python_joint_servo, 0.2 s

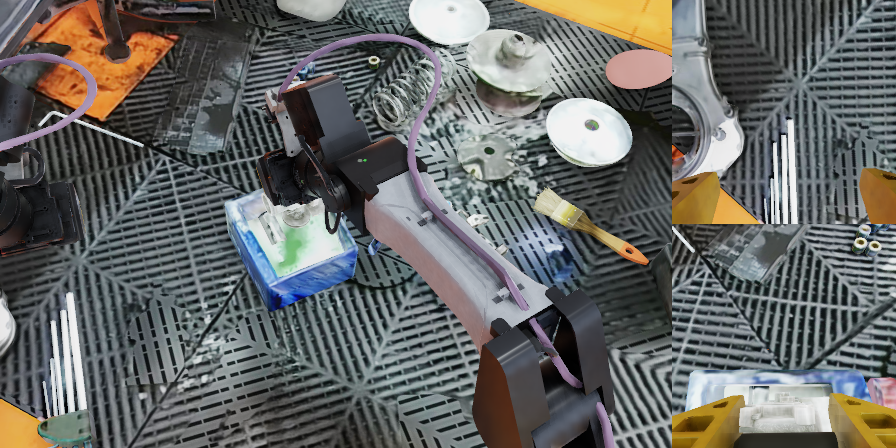R joints 29 134 122 -35 2 3, 546 -17 139, 62 29 -73, 42 -91 -1, 42. L joints -9 104 99 -64 -10 -22, 419 268 192, 38 11 -92, 26 -97 -1, 73. Camera 5 -12 854, 54 -7 -84, -4 -100 5
right.servo_j([0.501, 2.340, 2.132, -0.608, 0.038, 0.053])
right.gripper.move(0.042)
left.servo_j([-0.166, 1.819, 1.732, -1.113, -0.170, -0.392])
left.gripper.move(0.073)

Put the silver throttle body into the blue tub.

right.servo_j([0.488, 2.402, 2.198, -0.550, 0.036, 0.038])
right.gripper.move(0.000)
